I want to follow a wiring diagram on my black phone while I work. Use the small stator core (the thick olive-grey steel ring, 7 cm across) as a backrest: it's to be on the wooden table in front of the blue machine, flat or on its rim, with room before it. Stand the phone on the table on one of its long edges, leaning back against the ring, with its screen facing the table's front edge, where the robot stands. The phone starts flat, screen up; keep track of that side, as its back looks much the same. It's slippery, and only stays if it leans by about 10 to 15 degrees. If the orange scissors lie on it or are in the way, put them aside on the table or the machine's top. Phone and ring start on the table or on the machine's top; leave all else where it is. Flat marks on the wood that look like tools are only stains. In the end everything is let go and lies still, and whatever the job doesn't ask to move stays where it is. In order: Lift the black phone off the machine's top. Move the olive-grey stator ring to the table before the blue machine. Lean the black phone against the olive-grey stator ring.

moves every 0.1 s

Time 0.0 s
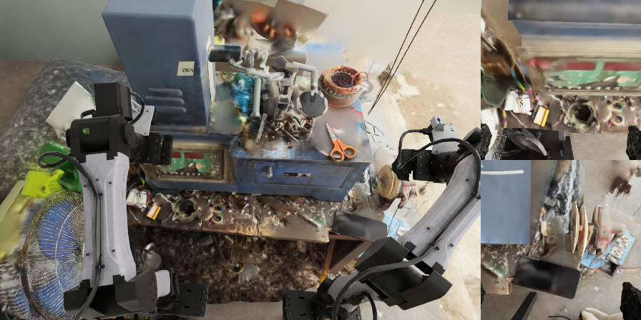C557 R605645333502588548600503491094 L449643343503587549600499495094

R499506496499496499500 L501507498501502500494
R498512492498491499500 L502513496502504499494
R495522485497484498500 L504521492504507499500
R495524480497478496500 L506520492509510498500
R492524478498474494500 L508519493512512498500
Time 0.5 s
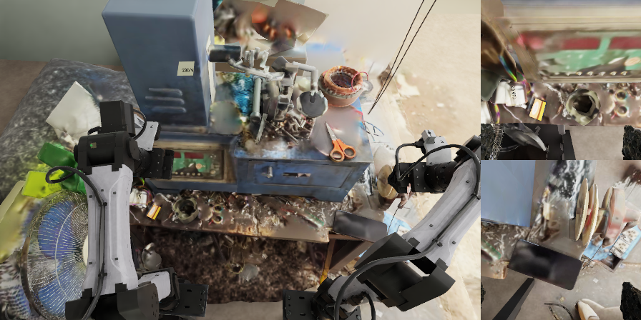C557 R606655328496591541600504502094 L449654338506589546600498491089

R490520480500471493500 L508519496513514497500
R488519482501470494500 L509519498514515497500
R489519484501470494500 L510520499514515497500
R489521487500470495500 L511520499514516497500
R488521489500470495500 L511518499514516497500
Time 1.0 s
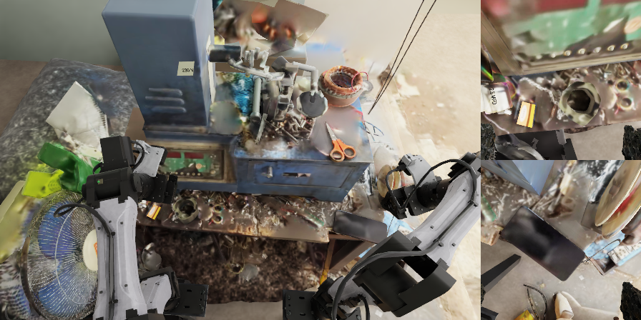C557 R604667322487594533594500534094 L451668333515585551598495478089

R488521490500470495500 L510518499514516497500
R489522490499470494500 L511519498514516497500
R489522492498470494500 L512520498514517498500
R489523493497471494500 L512520498514517498500
R489524494497470494500 L512519498514517498500
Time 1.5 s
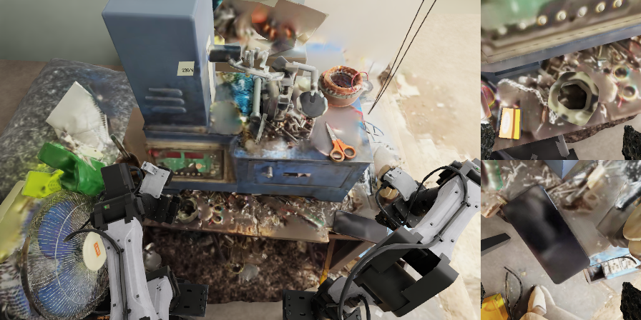C557 R602677319483595525578497562094 L454681328525580554593494464089

R488525495496471495500 L511518497514516497500
R491517496497478497500 L510509500512513498500
R492516497497480497500 L509506501512512498500
R493516496496482498500 L509505502512512498500
R490519495495482499500 L508508499510511498500
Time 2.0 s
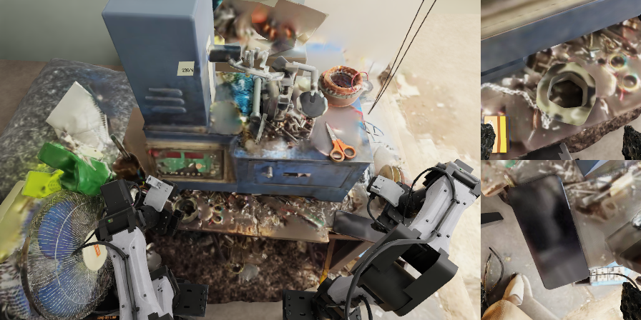C557 R600684319484597519560495580094 L455690326533576556589496454089

R491516495495485500500 L508505499509510498500
R492514495496486500500 L507498502509508498500
R492513495496488501500 L506494503508506498500
R492513495496488501500 L506492503506504498500
R491513495495488502500 L506493503505504498500
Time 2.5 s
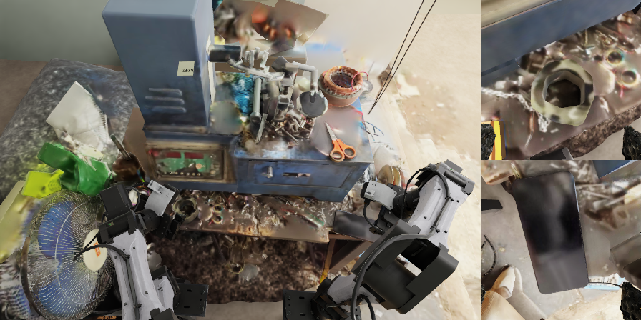C557 R599688319484598515550495587094 L456692325536574557586497449089

R491513495495488501500 L506493502505503498500
R491513494495489501500 L506493502505503498500
R491510494495491502500 L505495501504502499500
R492507494496493502500 L503497501
R493505494497495503500 L502499500
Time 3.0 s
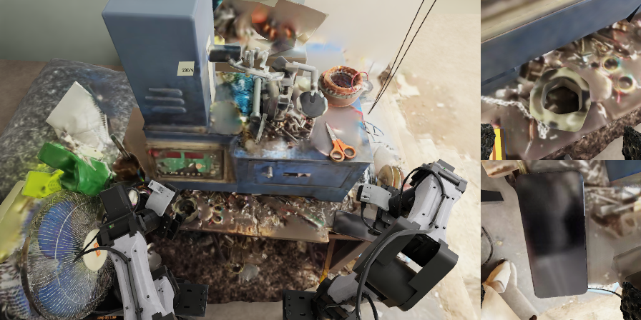C557 R599691319485598512542496590094 L457690326538571560585499448089

R492504494497496503500
R492503493496497503500
R492503493496497503500
R492503494497497503500
R492503494497498503500
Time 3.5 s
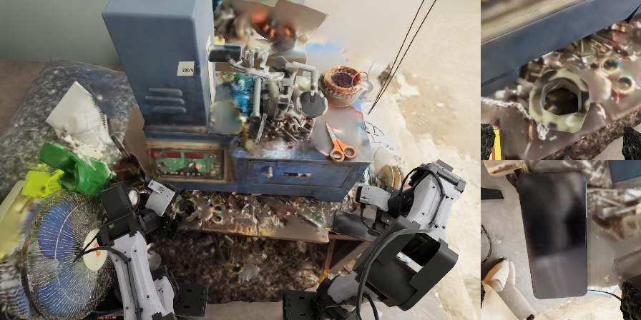C557 R599692319485598511540496592094 L457690326538571560585499447089

R493501494497499503500
R495500495498500503500
R496499496
R497499497
R499499499
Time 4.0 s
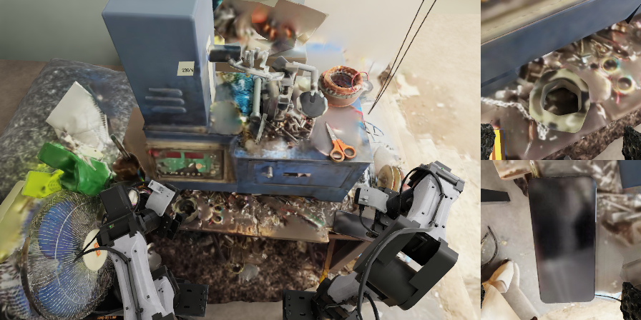C557 R597692318482598508539499592094 L457690326538571560585499447089

hold
hold
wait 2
R500506503499499497500 L501506502
R499513505499497495500 L502510503
R499525508497495491500 L503517506
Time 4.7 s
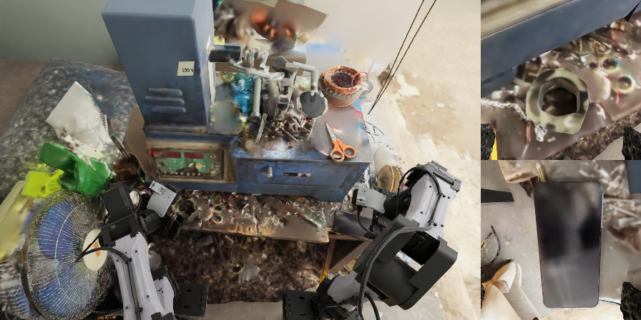C557 R595694317482598505537502593094 L458692326539570559584498446089

R502533511497494486500 L503520509
R507536515498495484500 L502523511
R511536517500497482500 L501523513
R515532516502499485500 L500523514
R515528515503501487500 L499521515501497501500
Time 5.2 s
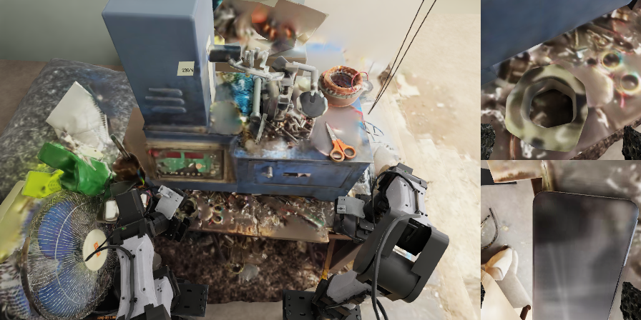C557 R592707318492600497527505596094 L461701328541570558583497445089

R516523514504503490500 L498518516501497502500
R514520513504503491500 L498516516502497502500
R512517512504503493500 L499514515502497502500
R510514511504502493500 L499513513501497502500
R509512510504502494500 L497507512502497502500
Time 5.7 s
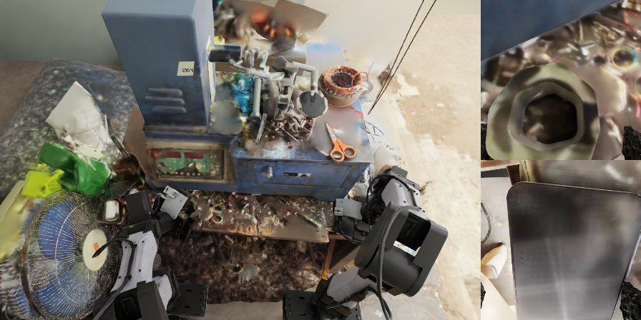C557 R594713320495600498527503596094 L463708331541571558584497445089

R509514509504502494500 L497507511502497502500
R508511507503503495500 L497508509501497502500
R508510508503503495500 L499510508
R508510508503502495500 L499509508
R508510507503502495500 L498509508
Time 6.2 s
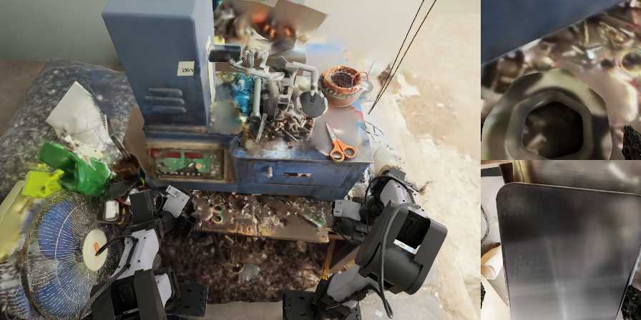C557 R594714320495600498527503596094 L463711333540570558584497445089

R507510507503503495500 L498509508
R507510506503503495500 L498508507
R507510506503503495500 L498505506
R507510507503503495500 L497503505
R507510506502503496500 L496502503
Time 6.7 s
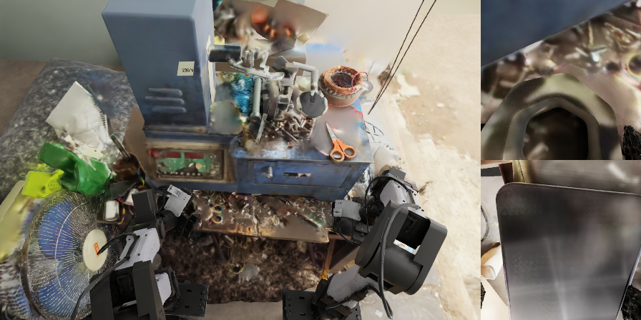C557 R594714320496600499527502596094 L463712334540570559584498446089

R507510506502503496500 L497503502
R507510507502503495500 L497504501
R508510507503502495500 L497503501
R508510507503503495500 L498502501
R507510506502502496500
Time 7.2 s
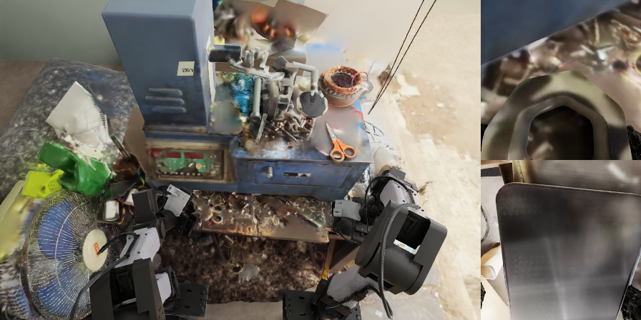C557 R594714320496600499527502596094 L463713335538571559585499447089

R507510506502502496500
R507510506502502496500
R508510507503502495500
R508510507503502495500
R508510507503502495500
R507507506502502496460 L501500500500500500460
R507504506502502496460 L501500500500500500460
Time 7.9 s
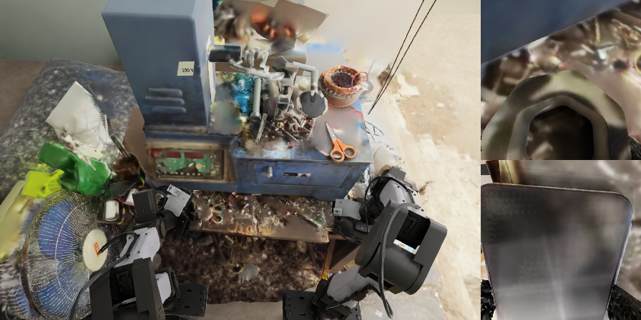C557 R594714321497600501527500596075 L463713335538571559585499447070

R505502503501503496460 L500499500500500500460
R505502503501502496460 L500500500500500500460
R505502503501502496460 L500499500500500500460
R505502503501502497490
R505502503501502497490
R505502503501502496490
R505502503501502497490
R505502503501502497490
R505502503501502497490
R505502503501502497490
R505502503501502497490
R505502503501502497490
R505502503501502497490
R505502503501502497490
R505496503501502497490 L499491499
R504490502501502497490 L498483497
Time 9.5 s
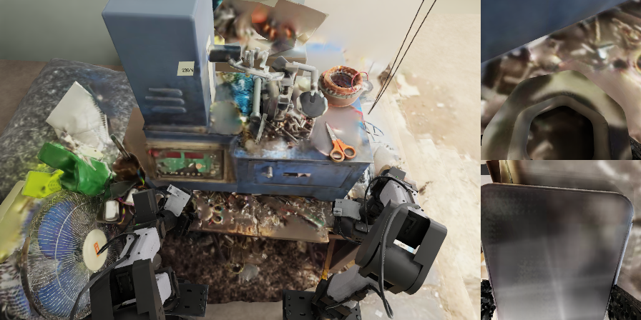C557 R594714321497600501527500596075 L463713334537572559585498448071

R504478498501502497490 L506478488500500498490
R503466494501502497490 L515472484502500496490
R502454488501502497490 L528476487504497494490
R502445485502502497490 L539484491505495493490
R501453488503502498490 L533494495502494492490
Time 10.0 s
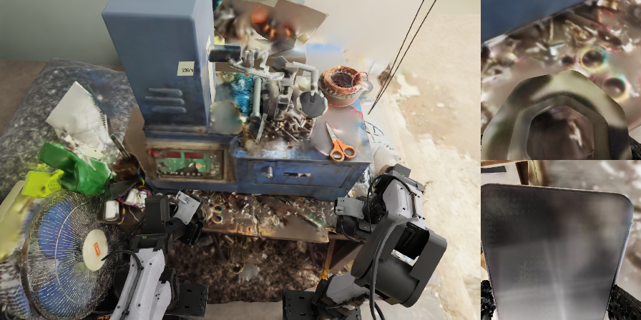C557 R594706318499600501528500596075 L473709325539573556584496446071

R503457487501503499490 L529490504502493495490
R504459488500504500490 L527478516505492497490
R505458492501504499490 L530468524510494498490
R506455493502505498490 L535461528512495497490
R506454493502505499490 L538456533514494497490
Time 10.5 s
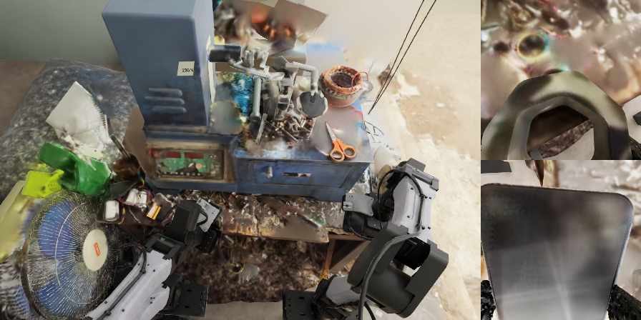C557 R596695316498600500532500595075 L484712320536580548584494446071

R506455492502506499490 L543453534515495496490
R506455492501507499490 L548453534517495494490
R504456491501507499490 L551454535517494492490
R503457490501507499490 L553455534517493490490
R502467490501506500490 L556456533517492489490
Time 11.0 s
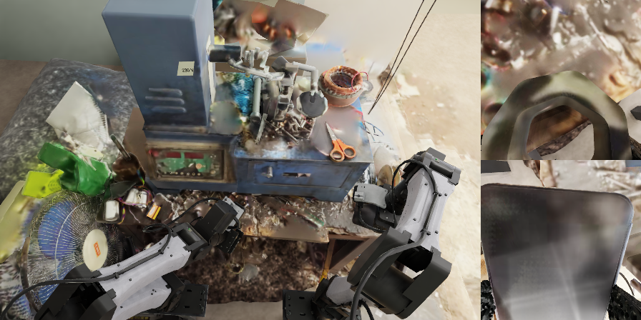C557 R598683316499600501538499593075 L498710319532583545581500441071

R500477491500504500490 L559456532517492487490
R499484492 L560457530516492486490
R499486494 L562458530515492486490
R501486496 L563459528515492486490
R501486497502502498490 L564461527514492486490
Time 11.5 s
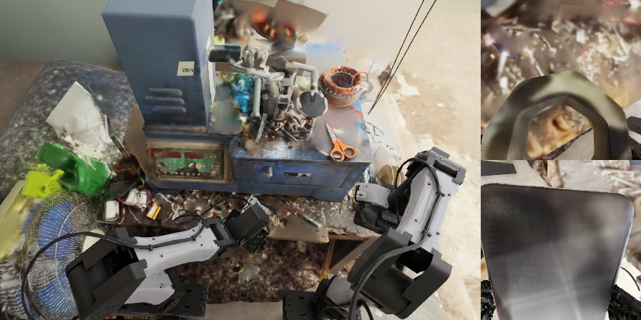C557 R598681314498600500540501592075 L515708320531583547581504441071

R501487498502502498490 L564462527514492485490
R500491498 L564464527513492485490
R500494498 L563465527513492486490
R500496499 L564467528512493486490
L565468530512493486490
